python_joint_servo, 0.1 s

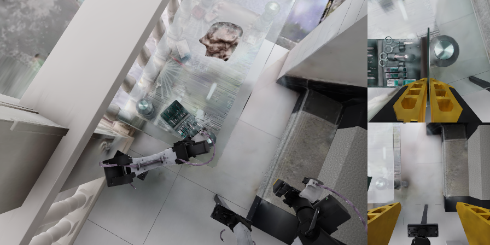R joints -13 77 97 -84 -5 -11, 275 -359 294, 45 -1 -90, -1 -100 0, 94. L joints -49 97 64 -35 -12 -28, 280 49 70, 40 -13 -91, -32 -95 0, 2. Camera 226 88 1043, 12 6 -99, 46 -89 0
right.servo_j([-0.234, 1.352, 1.693, -1.461, -0.093, -0.199])
right.gripper.move(0.094)
left.servo_j([-0.850, 1.700, 1.114, -0.603, -0.207, -0.482])
left.gripper.move(0.002)

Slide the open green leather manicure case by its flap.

left.servo_j([-0.805, 1.501, 0.936, -0.572, -0.047, -0.118])
left.gripper.move(0.000)
